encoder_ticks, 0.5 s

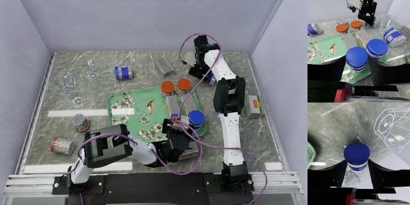R joints 8 145 134 -62 12 -52, 537 -290 45, 30 -16 -94, 81 -48 34, 67. L joints -78 117 56 46 -61 -13, 242 -109 87, 95 -27 -14, -27 -96 -1, 70. Camera -180 23 962, 51 -2 -86, -2 -100 2
2137,3701,3571,1341,2183,1451,67,1161,3376,2682,2570,1358,1897,70

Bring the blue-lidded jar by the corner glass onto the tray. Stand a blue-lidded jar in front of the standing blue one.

2137,3706,3573,1337,2182,1452,26,1161,3376,2683,2570,1358,1895,86
